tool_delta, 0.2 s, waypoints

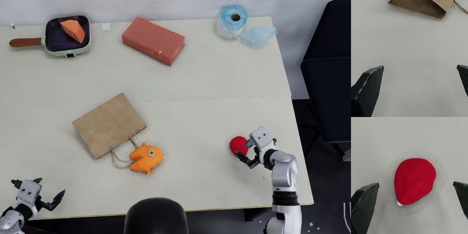R 229 912 339, -43 70 57, 82 4 57, 82. L -392 918 210, 33 56 76, 91 3 -41, 82. Camera 983, -1 90 44, 100 1 0

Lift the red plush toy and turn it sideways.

R487502532499496498500
